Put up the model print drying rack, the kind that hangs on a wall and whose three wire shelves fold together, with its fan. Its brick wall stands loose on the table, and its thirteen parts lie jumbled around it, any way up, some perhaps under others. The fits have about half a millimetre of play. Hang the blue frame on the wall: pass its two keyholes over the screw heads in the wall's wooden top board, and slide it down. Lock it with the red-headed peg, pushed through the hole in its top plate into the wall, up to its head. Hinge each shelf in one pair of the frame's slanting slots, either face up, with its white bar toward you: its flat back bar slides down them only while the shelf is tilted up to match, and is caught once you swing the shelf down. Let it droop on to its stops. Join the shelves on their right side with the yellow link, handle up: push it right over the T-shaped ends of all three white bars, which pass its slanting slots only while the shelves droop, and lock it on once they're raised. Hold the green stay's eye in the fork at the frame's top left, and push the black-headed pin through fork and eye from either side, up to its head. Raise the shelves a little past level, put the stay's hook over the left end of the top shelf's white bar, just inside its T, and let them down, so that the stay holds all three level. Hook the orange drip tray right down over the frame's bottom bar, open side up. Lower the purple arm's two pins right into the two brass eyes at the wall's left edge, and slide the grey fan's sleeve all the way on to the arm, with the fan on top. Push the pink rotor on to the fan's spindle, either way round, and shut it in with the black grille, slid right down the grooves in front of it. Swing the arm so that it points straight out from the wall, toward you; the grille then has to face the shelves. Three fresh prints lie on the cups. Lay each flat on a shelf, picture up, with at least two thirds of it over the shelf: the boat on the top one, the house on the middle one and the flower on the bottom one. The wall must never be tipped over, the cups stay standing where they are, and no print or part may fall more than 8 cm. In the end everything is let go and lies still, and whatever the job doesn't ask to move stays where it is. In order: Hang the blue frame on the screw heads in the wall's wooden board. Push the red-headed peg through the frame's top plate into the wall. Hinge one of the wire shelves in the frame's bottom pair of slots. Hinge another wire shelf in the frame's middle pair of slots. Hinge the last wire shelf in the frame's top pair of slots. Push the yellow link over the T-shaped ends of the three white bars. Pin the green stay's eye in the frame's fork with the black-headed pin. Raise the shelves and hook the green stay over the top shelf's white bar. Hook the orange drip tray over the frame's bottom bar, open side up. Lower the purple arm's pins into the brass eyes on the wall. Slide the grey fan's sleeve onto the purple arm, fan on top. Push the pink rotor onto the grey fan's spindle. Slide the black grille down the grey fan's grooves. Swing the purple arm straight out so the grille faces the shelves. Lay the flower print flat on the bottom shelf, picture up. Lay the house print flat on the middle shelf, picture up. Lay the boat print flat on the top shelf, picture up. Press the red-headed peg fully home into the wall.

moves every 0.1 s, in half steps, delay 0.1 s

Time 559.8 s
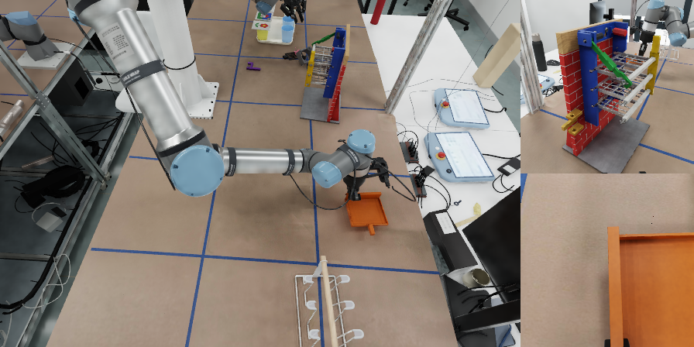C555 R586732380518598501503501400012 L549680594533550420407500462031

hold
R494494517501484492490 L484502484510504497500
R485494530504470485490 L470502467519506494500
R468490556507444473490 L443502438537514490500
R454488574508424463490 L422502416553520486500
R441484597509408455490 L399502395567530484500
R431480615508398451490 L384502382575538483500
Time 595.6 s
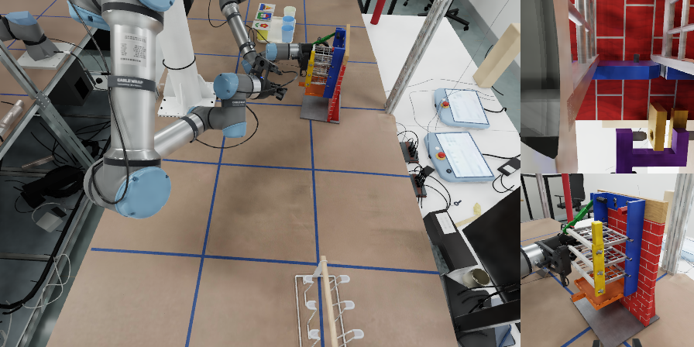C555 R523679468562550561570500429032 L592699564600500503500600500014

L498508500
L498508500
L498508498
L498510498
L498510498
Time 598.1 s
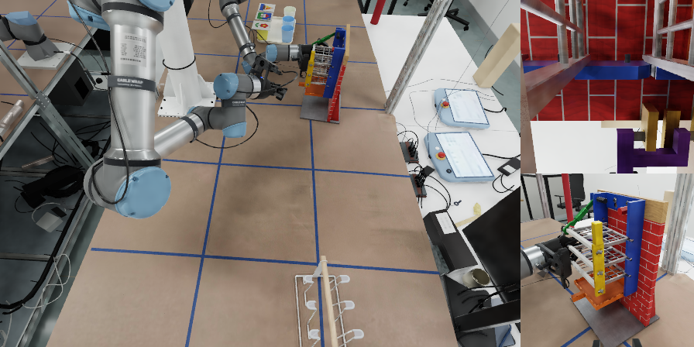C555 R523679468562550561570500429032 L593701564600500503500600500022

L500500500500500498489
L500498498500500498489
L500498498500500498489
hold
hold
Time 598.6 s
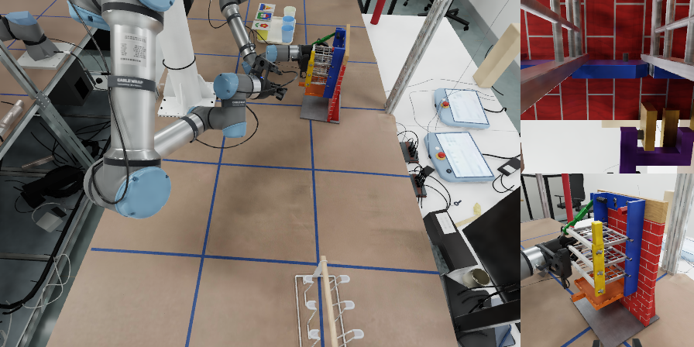C555 R523679468562550561570500429032 L593701564600499503501600500019

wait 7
L500504500
L500506500
L500510500
L500512500
L500512500
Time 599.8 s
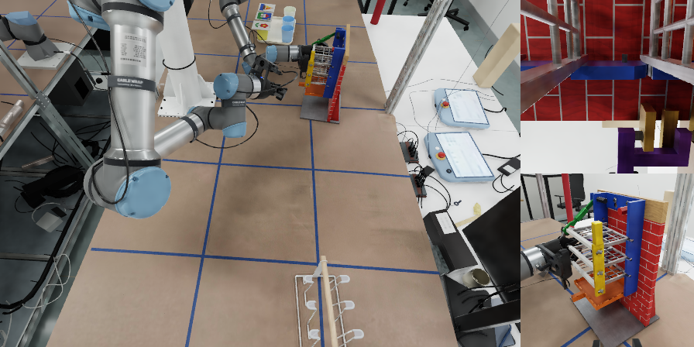C555 R523679468562550561570500429032 L593701564600499503501600500017

L500514500
L498510502
L498508502
L500504502
hold
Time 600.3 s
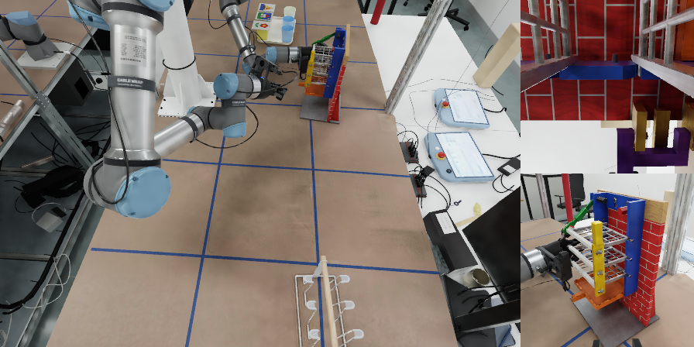C555 R523679468562550561570500429032 L592703564600499503501600500017

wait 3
L500500500500500500509
L500500500500500500509
L500500500500500500509
L500500500500500500509
L476500499
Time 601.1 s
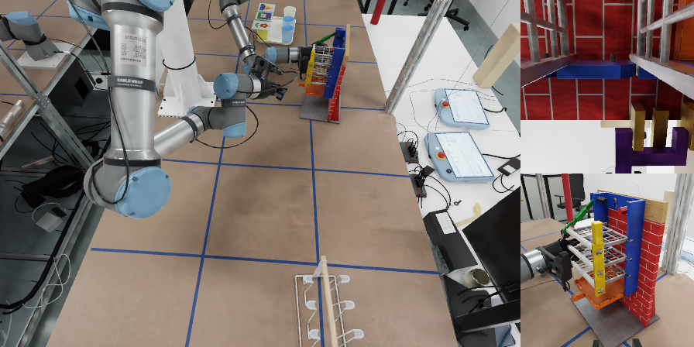C555 R523679468562550561570500429032 L592703564600499503501600500024

L451500498
L430506506511502511500
L417512514523502522500
L421520527543504541540
L428528540559506558540
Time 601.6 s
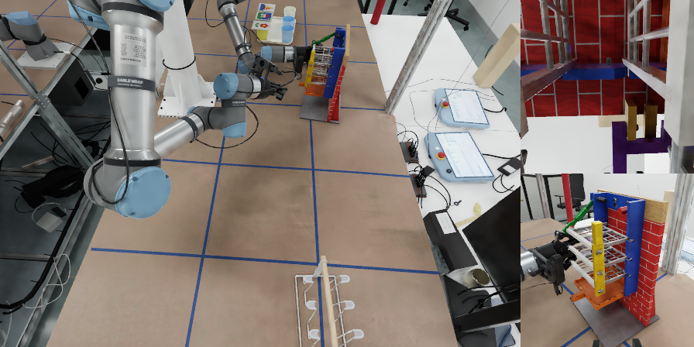C555 R523679468562550561570500429032 L586704564600503503497600504026

L438536555577508574540
L443542567590510586540
L447544579599510593540
L447546585606510599536
L446546589608510600522
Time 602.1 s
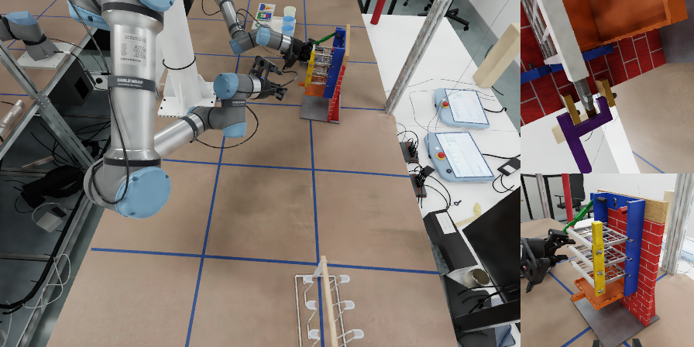C555 R523679468562550561570500429032 L577709570592538507463583542066

L446544591608512602522
L446542589609512604515
L446540587609512604500
L446536587608510602500
L447536585606510603500
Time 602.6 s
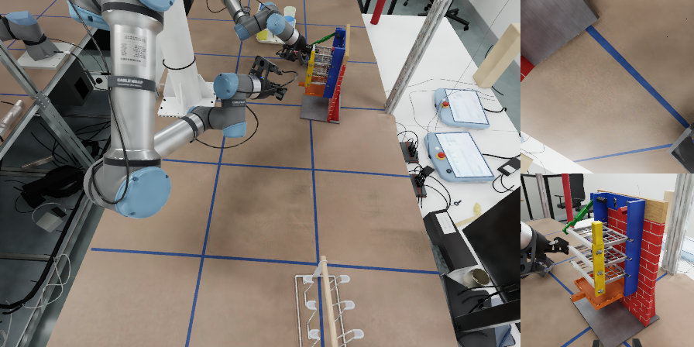C555 R523679468562550561570500429032 L570717583564569534439519577087

L453530578597508594500
L458526569588508585500
L466518554570506566500
L473512541554504552500
L483508528536502534500
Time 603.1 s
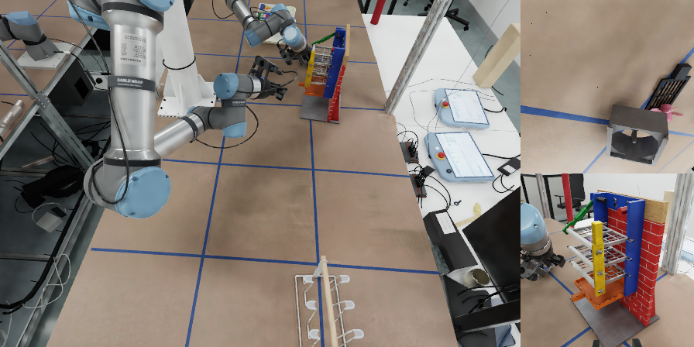C555 R523679468562550561570500429032 L563722594534566566449454573087

L490504517521502522500
L495502511511500511500
L497500506505500506500
L498498504
hold
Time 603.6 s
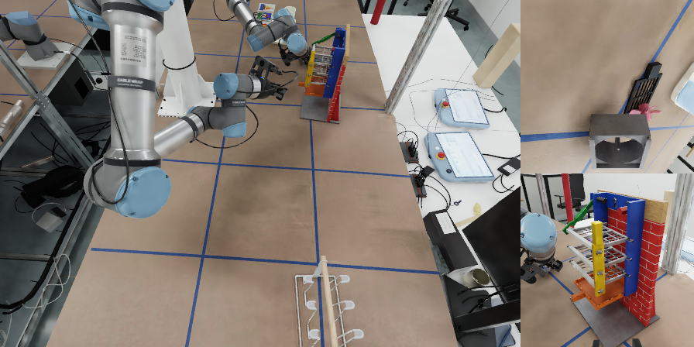C555 R523679468562550561570500429032 L561723596528561574456440567087

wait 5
L494510505
L489518509
L485526514
L482532516
L484530518502502500500
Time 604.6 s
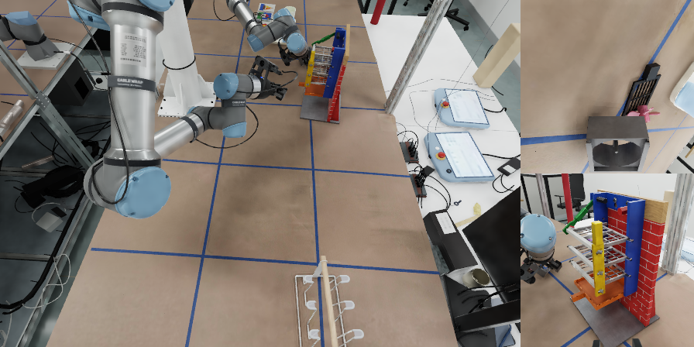C555 R523679468562550561570500429032 L561724598527561574456440566087

L486528518
L492526519
L496524519
L500522520
L502522520
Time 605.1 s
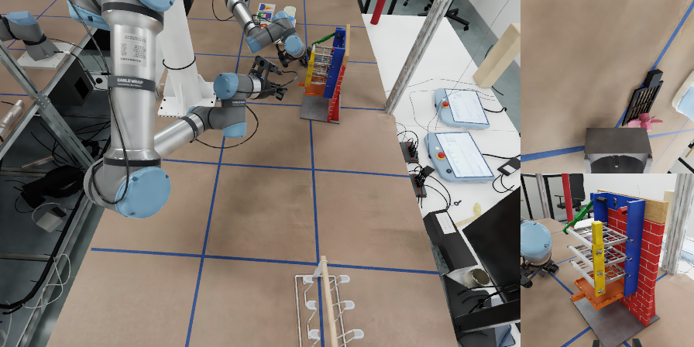C555 R523679468562550561570500429032 L559728600528561574456439566087

L504522522
L505522524
L507520523
L507520525
L509520525
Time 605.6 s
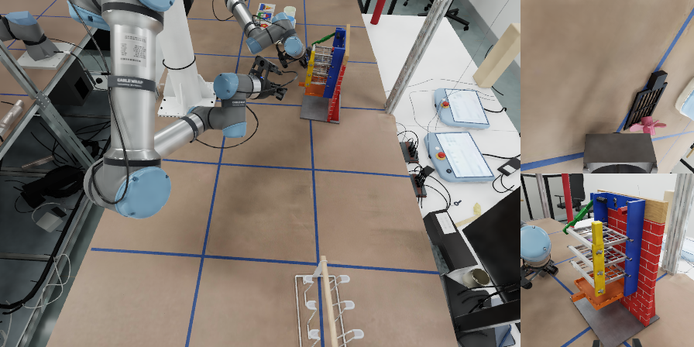C555 R523679468562550561570500429032 L560731603528561574456439566087

L509520523
L509520523
L509520523
L509518523
L507518525
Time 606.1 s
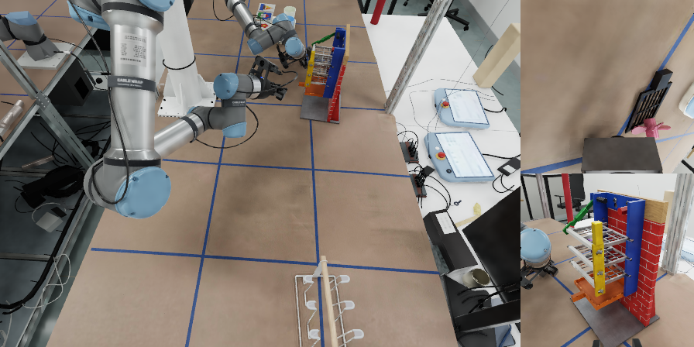C555 R523679468562550561570500429032 L561733606528561574456439566087

L507518525
L507520525
L507520525
L509520523
L509520523
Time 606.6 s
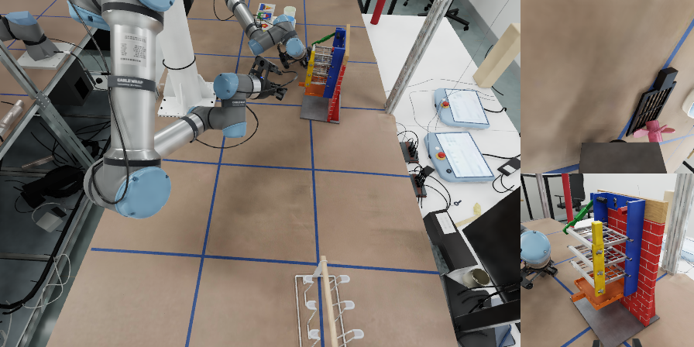C555 R523679468562550561570500429032 L562735609528561574456439566087

L509518523
L506514519
L504510514
L501508510500500500460
L501506508500500500460
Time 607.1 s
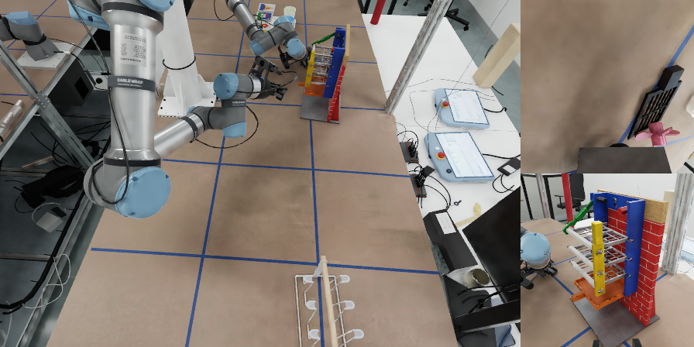C555 R523679468562550561570500429032 L563737611528561574456439566087

L501504506500500500460
hold
L500500500500500500460
L498500500500500500460
L498500500500500500460
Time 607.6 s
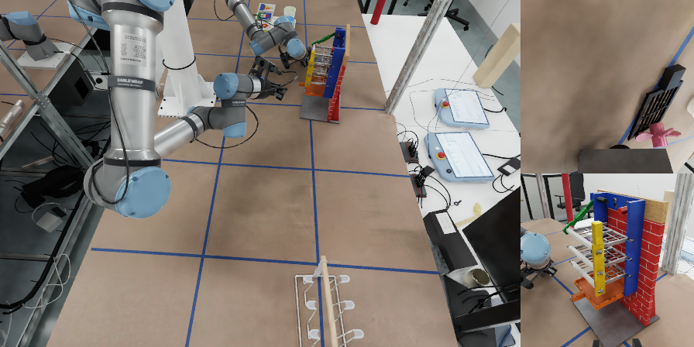C555 R523679468562550561570500429032 L563738612528561574456440567077

hold
L498484498
L498466498
L498440498
L500414496
L500426496
L500446496
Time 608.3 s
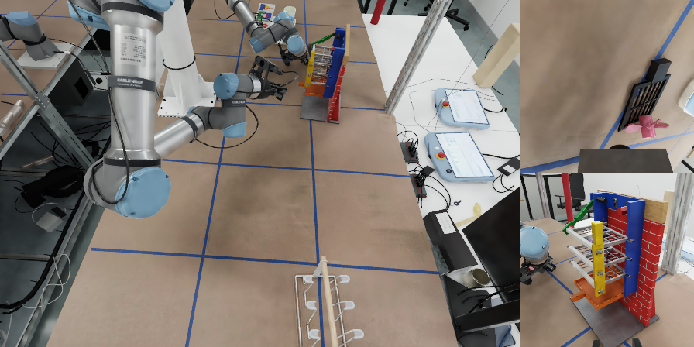C555 R523679468562550561570500429032 L563732612528561574456439566077

L500466498
L500482498
L498490498
L498494498
L498496496
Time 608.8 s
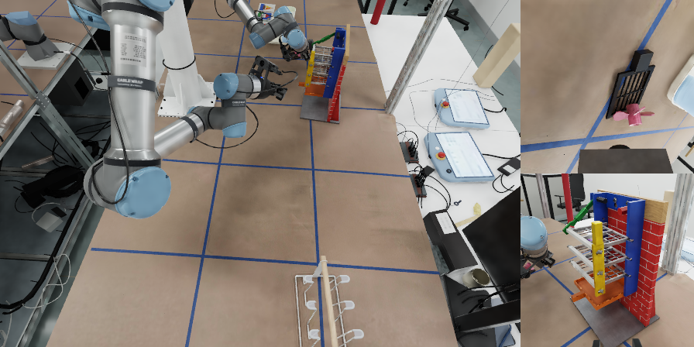C555 R523679468562550561570500429032 L563727612528561574456439566077

hold
hold
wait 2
L511502495490492487490
L523504489479484472490
L540502481462470452490
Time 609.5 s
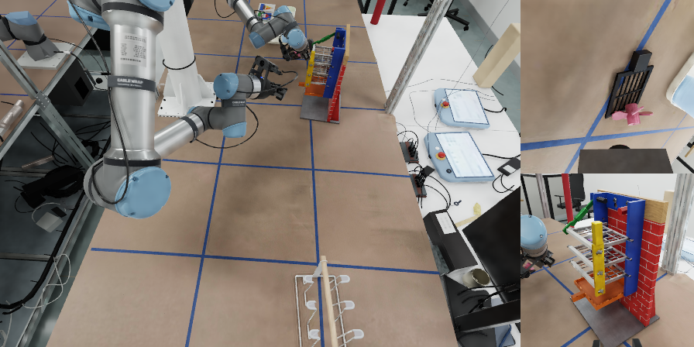C555 R523679468562550561570500429032 L563727612528561574455441567077

L554500480448458435490
L562496475437448425490
L567492472428440420490
L569486470422436418490
L569482470418434419490
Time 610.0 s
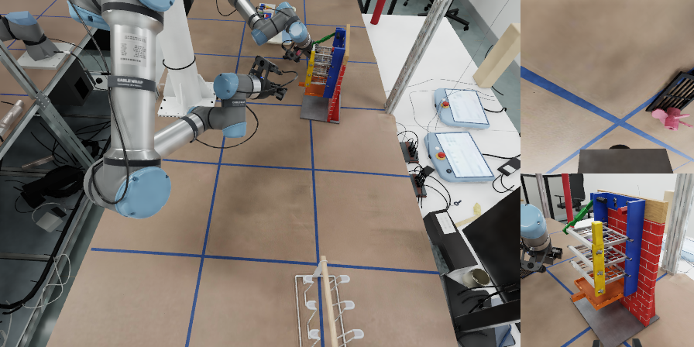C555 R523679468562550561570500429032 L571727608535569563427478565077

L567474468414430421490
L567468468413430425490
L563462467409428430490
L563456467408428432490
L559448467404428436490
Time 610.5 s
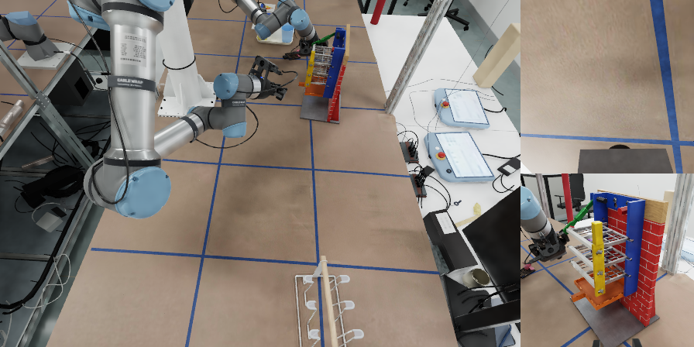C555 R523679468562550561570500429032 L581723603546577544412535531077

L557442467403428441490
L553436468401428445490
L551430468398428449490
L545424469396428455490
L543418469393430458490
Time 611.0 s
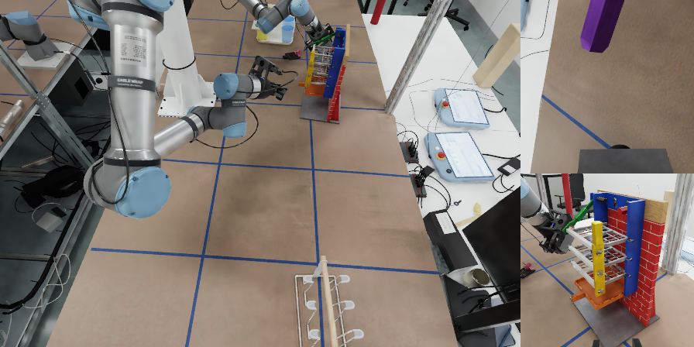C555 R523679468562550561570500429032 L589714598557578524427562473077

L537412470389430464490
L533408472387432467490
L529402473386434473490
L525396473385436477490
L516402466393444482490
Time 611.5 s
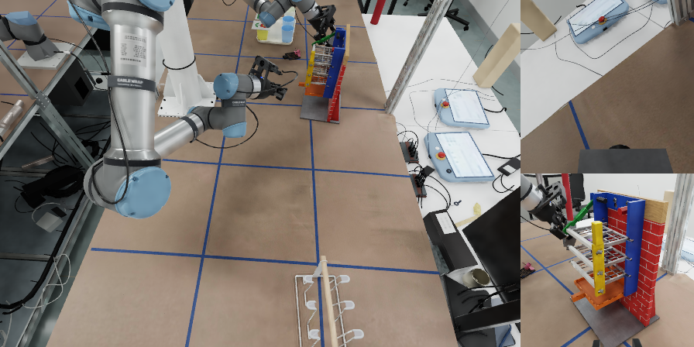C555 R523679468562550561570500429032 L595701593568574502458542420077

L511408458402452485490
L503432455428466490490
L499454452453478493490
L497472460473488497490
L496486466486494498490
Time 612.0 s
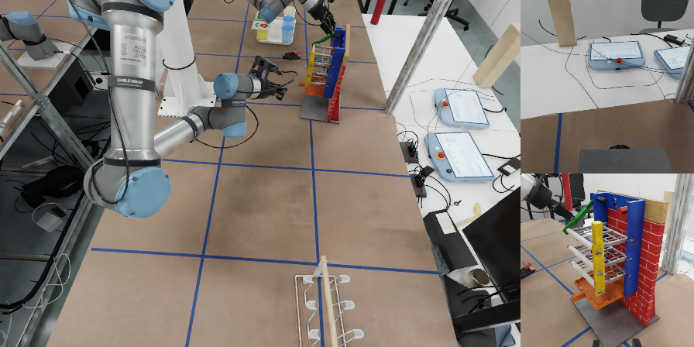C555 R523679468562550561570500429032 L596689587574566487480503402077

L495494472494498499490
L496498480
L496498486
L499500492
L500500496
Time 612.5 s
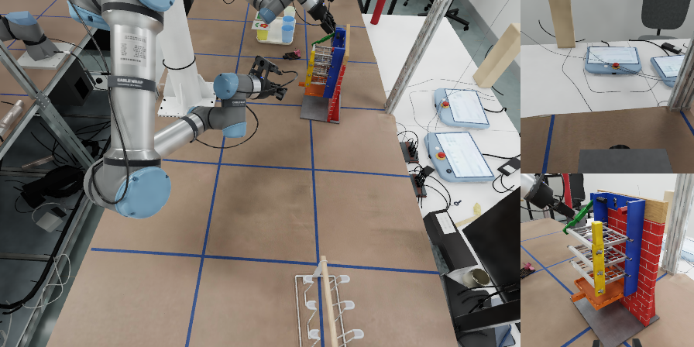C555 R523679468562550561570500429032 L596688583575565486482499402077

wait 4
L500502498
L500502496
L499500494
L499502494
L499502494
L499502494
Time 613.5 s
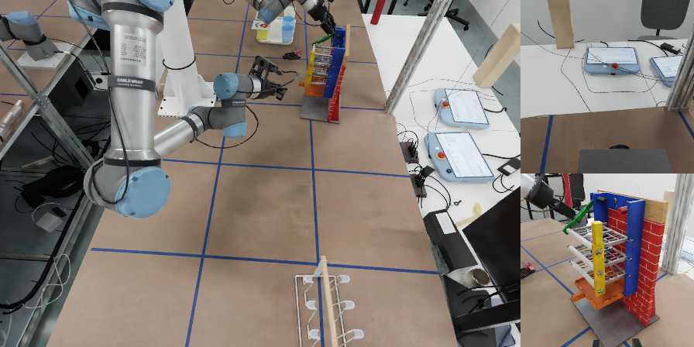C555 R523679468562550561570500429032 L595688582575565485482499402077

L499500494
L499500494
L499500494
L499500494
L499500492
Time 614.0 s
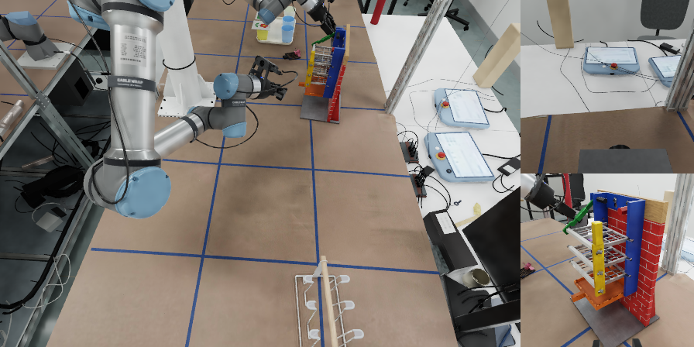C555 R523679468562550561570500429032 L595688581575565485482499402077

L497502492
L497502492
L499502494
L499500494
L499500494
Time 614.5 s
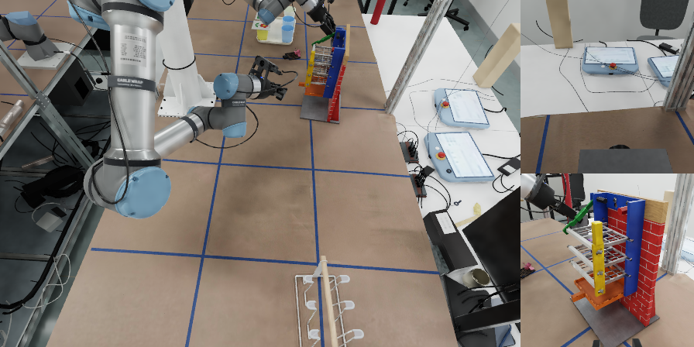C555 R523679468562550561570500429032 L595688579575565485482499402077

L499500494
L499500494
L499502492
L499502492
L499502494
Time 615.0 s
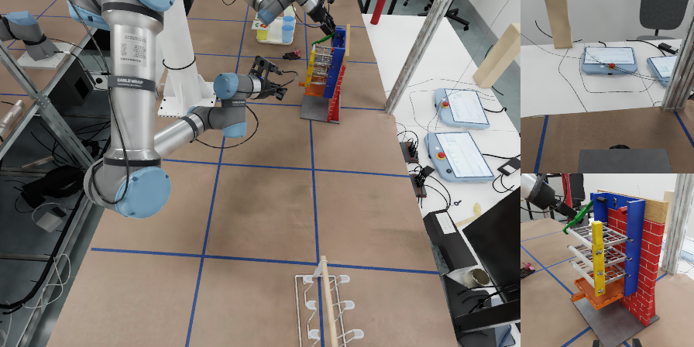C555 R523679468562550561570500429032 L595688578575565485482499402077

L500502496
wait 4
L500500498
L500500496
L499500494
L497500494
L497500492
